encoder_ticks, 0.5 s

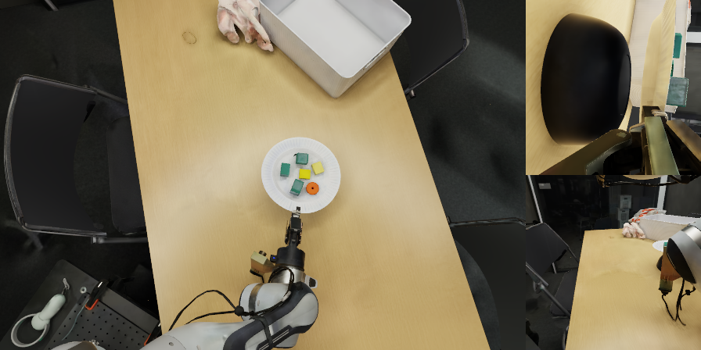R joints -35 35 2 -104 106 123 -52, 712 -260 107, 89 39 -25, 23 10 97, 2. Camera 569 -243 1078, 18 12 -98, 54 -84 0
1652,2448,2069,859,3251,3450,1460,2

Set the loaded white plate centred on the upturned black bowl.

1650,2472,2068,870,3259,3446,1444,0
